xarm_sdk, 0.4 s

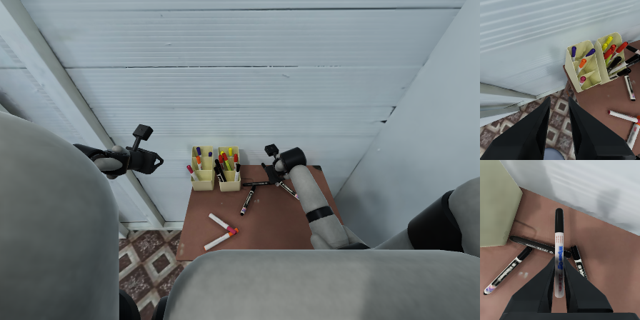R 548 -75 68, 44 16 -88, 37 -93 1, 14. L 509 353 204, 66 -25 -71, -35 -94 0, 29. Base. Camera 63 58 665, 70 0 -72, 0 -100 0
right.set_servo_cartesian([548.0, -75.5, 68.4, 179.1, -28.0, 21.9])
right.set_gripper_position(128)
left.set_servo_cartesian([509.2, 352.8, 204.2, -180.0, -45.1, -20.5])
left.set_gripper_position(278)
base.move(0.0, 0.0, 0.0)

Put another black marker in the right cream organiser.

right.set_servo_cartesian([503.6, -95.5, 70.6, 180.0, -29.7, 28.9])
right.set_gripper_position(0)
left.set_servo_cartesian([509.1, 352.9, 204.0, -179.8, -44.9, -20.6])
left.set_gripper_position(287)
